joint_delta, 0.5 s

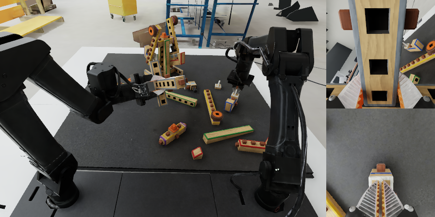R joints -1 134 110 -54 7 27, 500 -345 74, 20 -13 -97, -55 -83 0, 5. L joints -25 86 23 64 38 59, 289 23 239, 43 -91 1, -46 -23 -86, 31. Camera -218 11 557, 77 0 -64, 1 -100 1

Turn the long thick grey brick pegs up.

R499495475527505496495 L500500500500500500488
